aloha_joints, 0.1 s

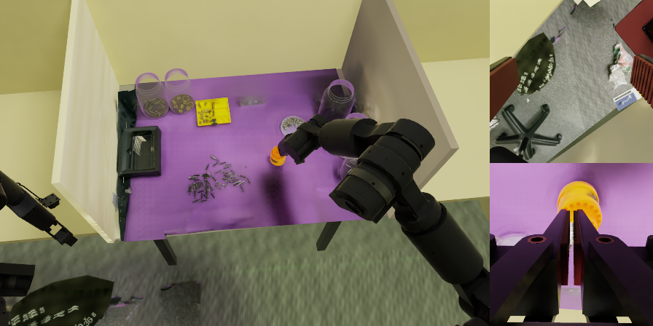R joints -128 -100 102 -93 6 -17 26, 616 -168 85, 38 9 -92, -21 98 1, 3. L joints 43 63 -94 -113 -65 142 -17, 379 452 187, 2 -4 -100, -69 -72 2, 86. Camera -13 23 1155, 49 -5 -87, -10 -100 0
[0.754, 1.098, -1.635, -1.964, -1.135, 2.478, -0.303, 1.00, -2.242, -1.742, 1.788, -1.620, 0.103, -0.292, 0.446, 0.03]

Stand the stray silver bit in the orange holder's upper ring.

[0.754, 1.098, -1.635, -1.964, -1.135, 2.478, -0.303, 1.00, -2.248, -1.748, 1.779, -1.613, 0.127, -0.295, 0.421, 0.00]
